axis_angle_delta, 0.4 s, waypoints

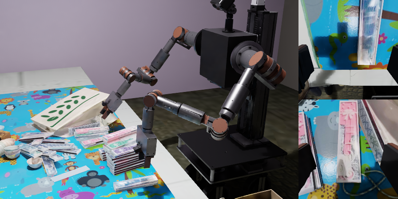R 624 -270 130, 63 -6 -77, -9 -100 1, 66. L 588 385 156, 9 0 -100, -2 -100 0, 72. Camera 1034 1674 946, -32 -88 -34, -94 34 0

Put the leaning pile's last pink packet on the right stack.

right position: -1.6 -0.1 -7.6; rotation: -0.95 -0.01 0.33 0.4; gripper: 6.7
left position: 0.0 0.0 0.0; gripper: 7.2
